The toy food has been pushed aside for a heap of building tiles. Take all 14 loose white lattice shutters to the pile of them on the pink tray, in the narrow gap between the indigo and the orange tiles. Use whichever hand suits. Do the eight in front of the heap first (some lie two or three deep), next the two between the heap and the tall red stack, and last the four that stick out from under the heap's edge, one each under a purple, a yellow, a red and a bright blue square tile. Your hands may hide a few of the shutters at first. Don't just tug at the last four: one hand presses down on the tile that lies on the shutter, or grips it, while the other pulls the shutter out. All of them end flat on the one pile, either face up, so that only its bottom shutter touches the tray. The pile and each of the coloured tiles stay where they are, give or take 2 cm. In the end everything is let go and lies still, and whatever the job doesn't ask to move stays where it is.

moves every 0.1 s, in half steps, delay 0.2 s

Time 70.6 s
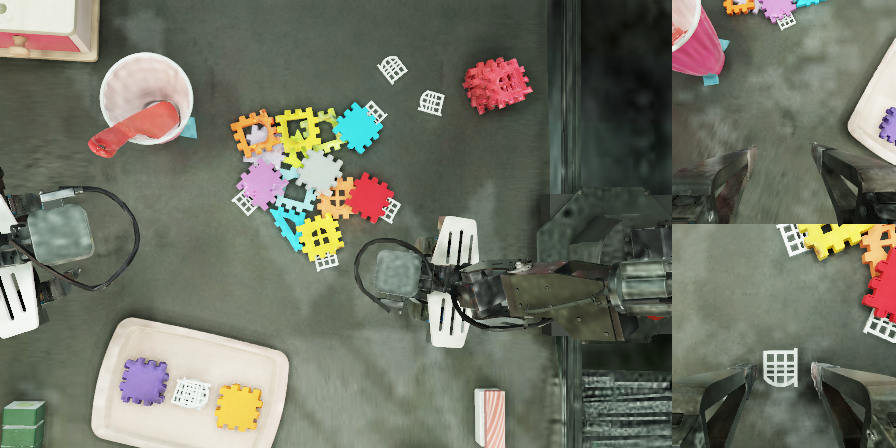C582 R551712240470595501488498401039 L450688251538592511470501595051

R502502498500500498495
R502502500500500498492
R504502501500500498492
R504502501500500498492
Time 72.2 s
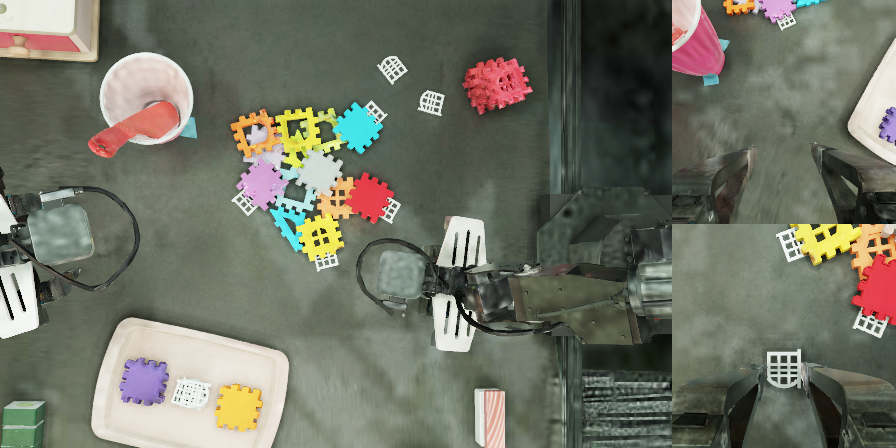C582 R552706240473596502488499401027 L450688251538592511470501595051

R485486494499498506500
R485486494499498506500
R487488494499498506500
R492492497
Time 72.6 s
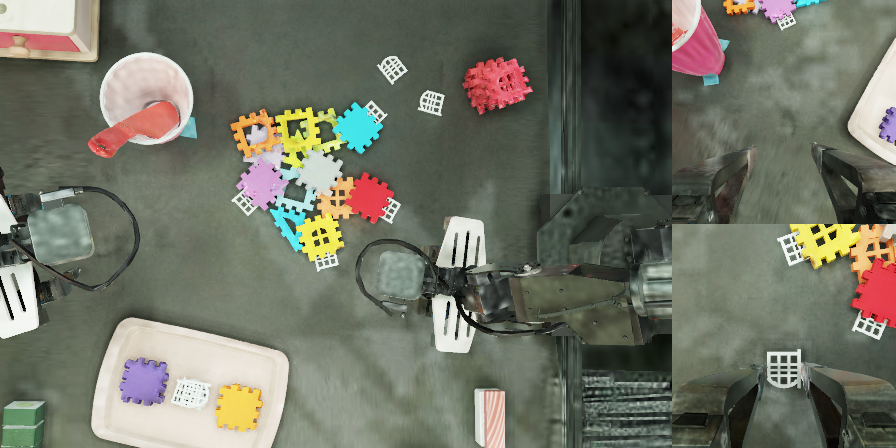C582 R551705240471596502488498401027 L450688251538592511470501595051

R496496497
hold
hold
hold
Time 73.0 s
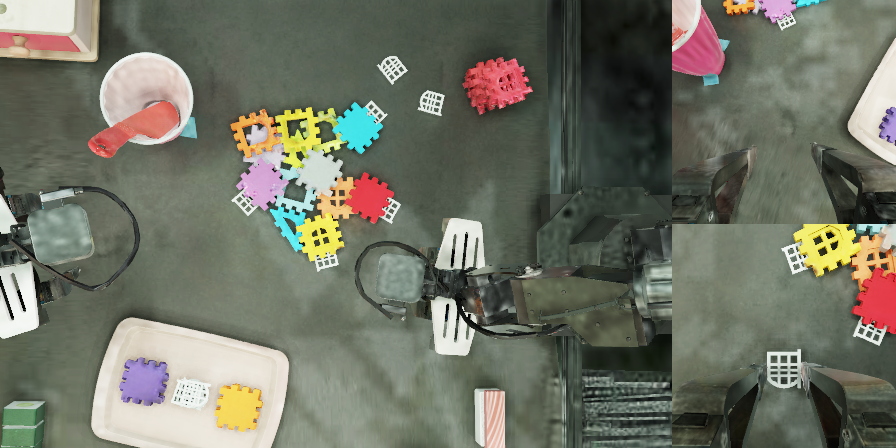C582 R550705239470595501489498401027 L450688251538592511470501595051

hold
R473494488
R447488474500504500500
R453492475
R451498475
R441500471501504496500
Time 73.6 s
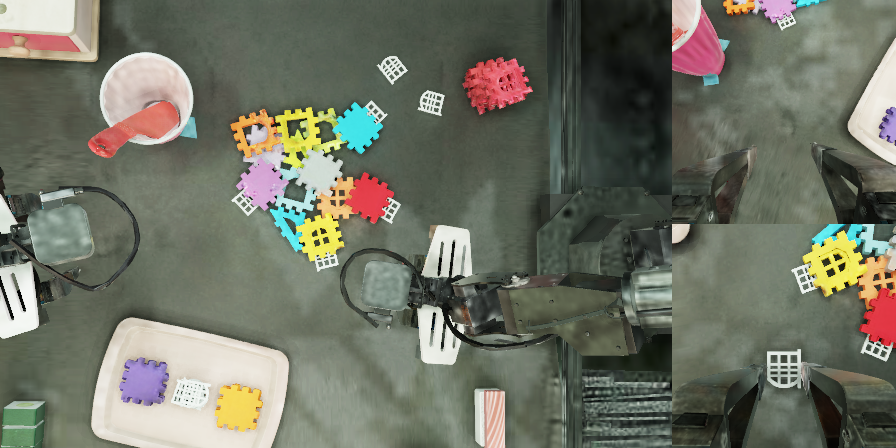C582 R543702235468595501487497401027 L450688251538592511470501595051

R434500468501506496500
R432500464500506498500
R430500466500506498500
R430500466
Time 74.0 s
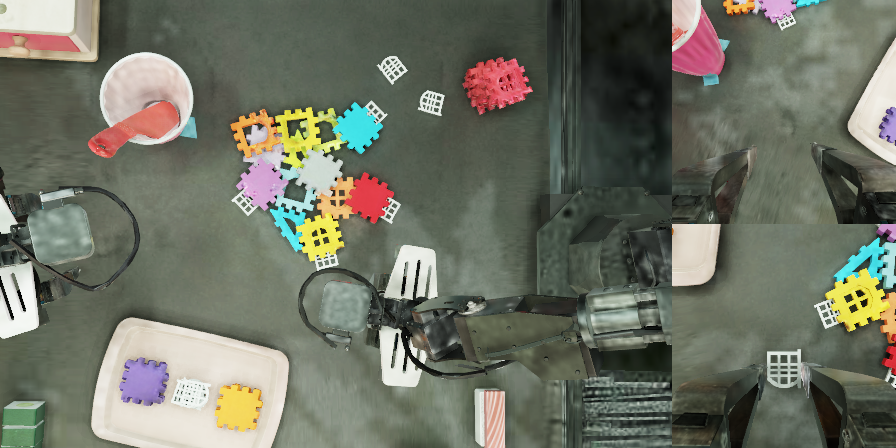C582 R532701230469595502484497401027 L450688251538592511470501595051

R430498466502506498500
R428498465502506498500
R430498466500506498500
R428498465500506498500
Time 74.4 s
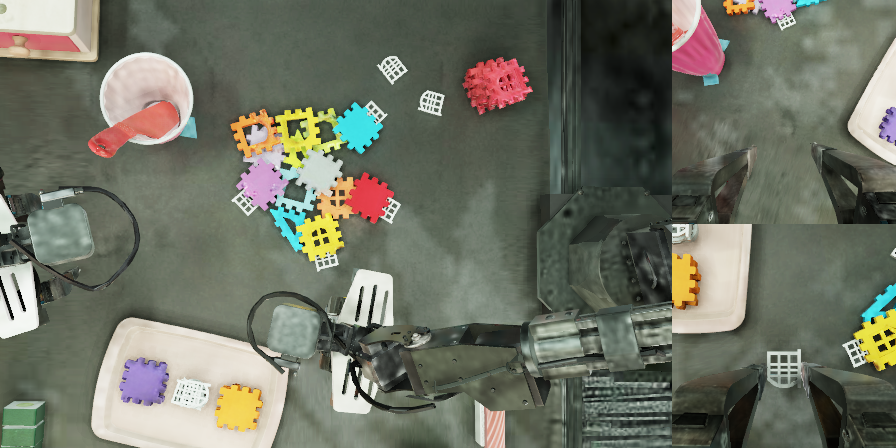C582 R519701224470595503481497402027 L450688251538592511470501595051

R428496465500508500500
R430494466500506500500
R428494465500506500500
R426492465500506500500
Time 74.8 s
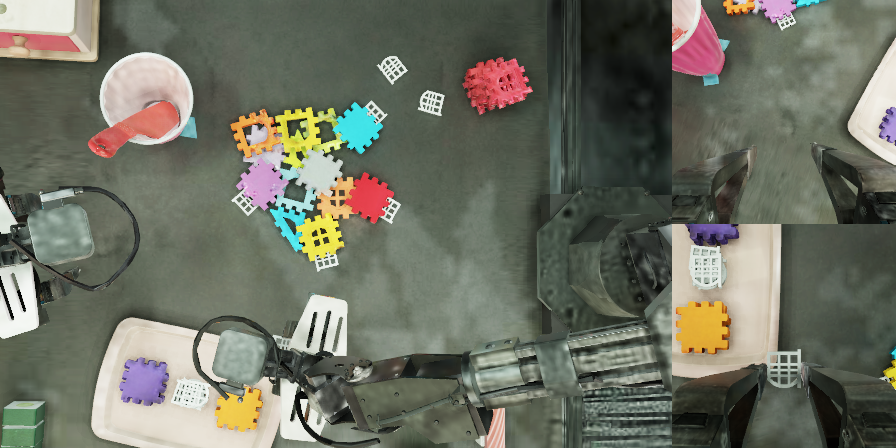C582 R507700217470595504478497402027 L450688251538592511470501595051

R428492463500506500500
R430494466500506500500
R436494469500506500500
R443492472500506500500
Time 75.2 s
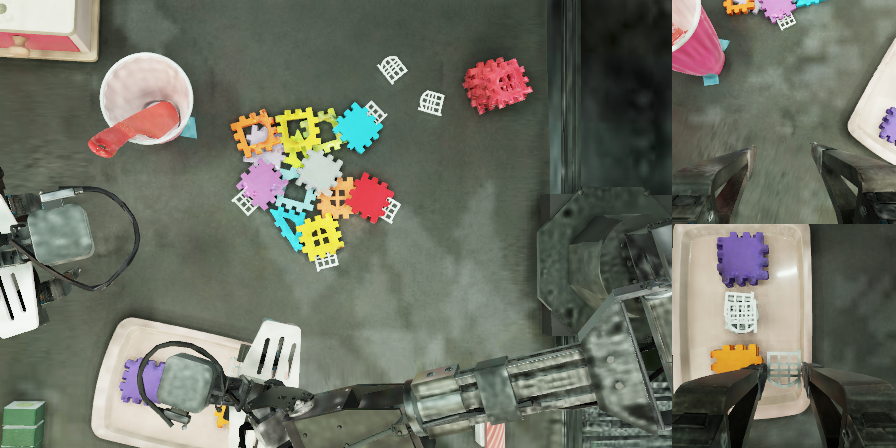C582 R494699211471595505475497403027 L450688251538592511470501595051

R453492477
R470492486
R477498489500504502500
R479504491
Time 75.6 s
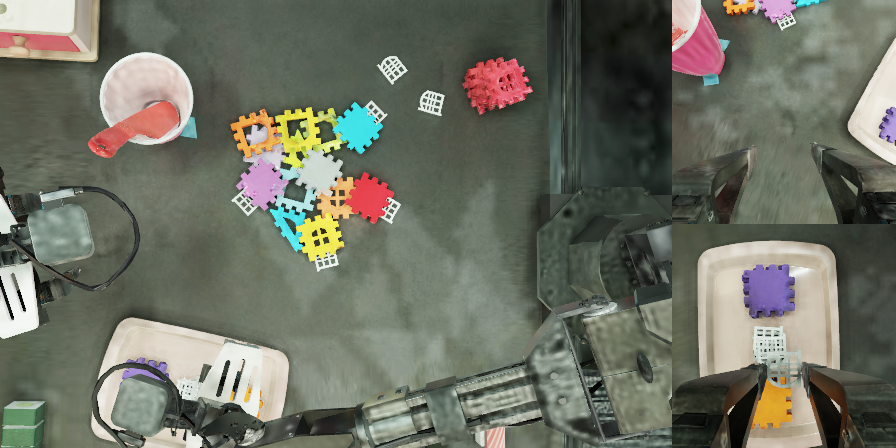C582 R486700207471596506473497404027 L450688251538592511470501595051

R481506491
R483504493
R483500493
R488496496
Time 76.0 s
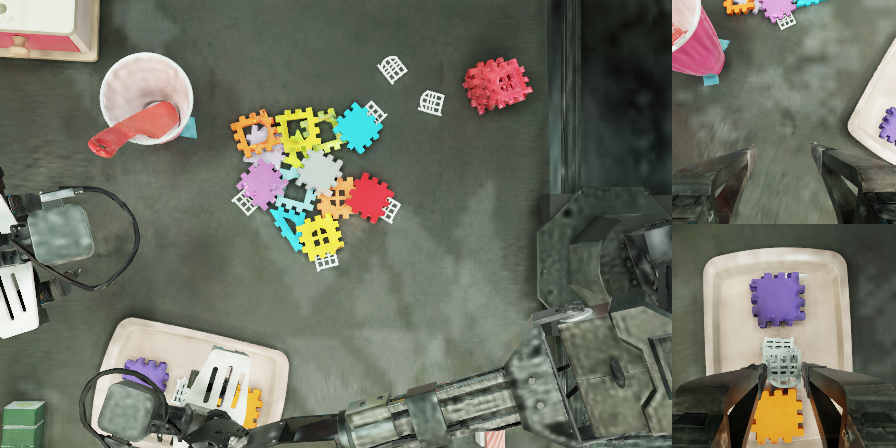C582 R482702205471596506472497404027 L450688251538592511470501595051

R492500499
R496504499
R496504501
R496498501
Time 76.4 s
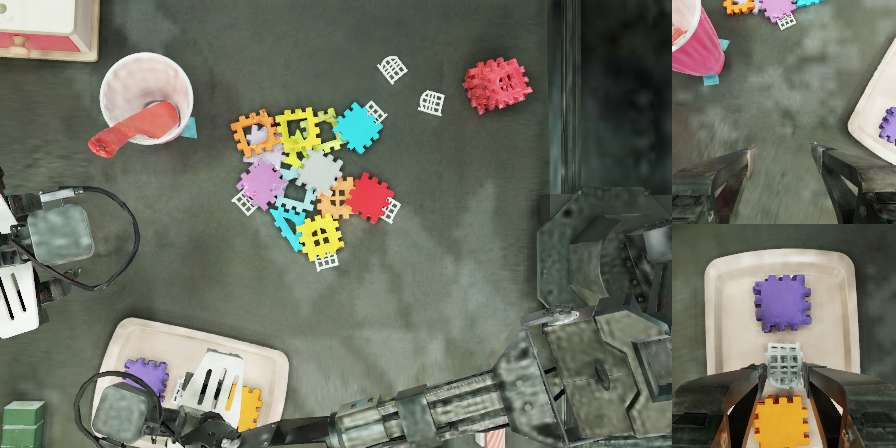C582 R482704205471596506472497404027 L450688251538592511470501595051

R498496502
R500494502
R500494502
R500494502
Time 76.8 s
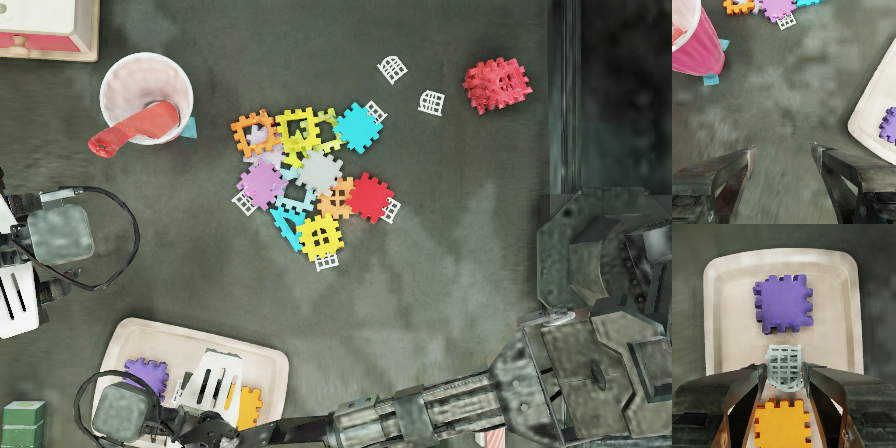C582 R481704205471596506472497404027 L450688251538592511470501595051

R500494502
R500494502
R498494502
R498494500
R500494500
R500494502
R500494500
R500496500
hold
R500496500
R498494500
R498494500
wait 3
R500498500500500500514
R498498500500502500508
hold
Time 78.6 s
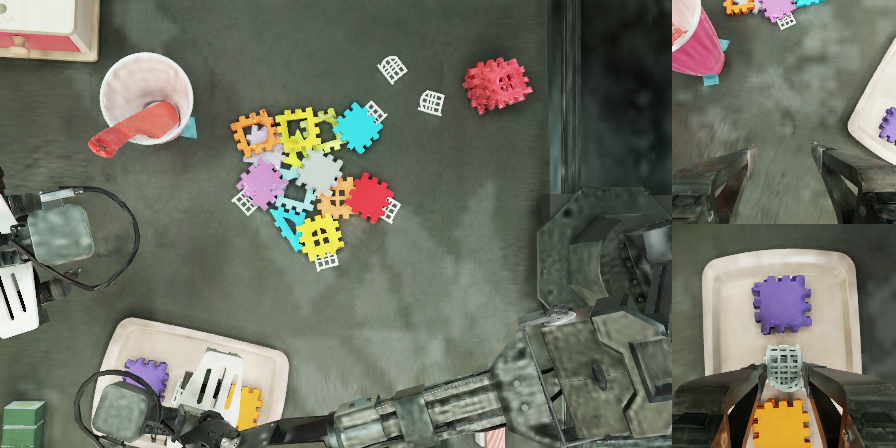C582 R481704205471596506472498404031 L450688251538592511470501595051

hold
hold
hold
hold
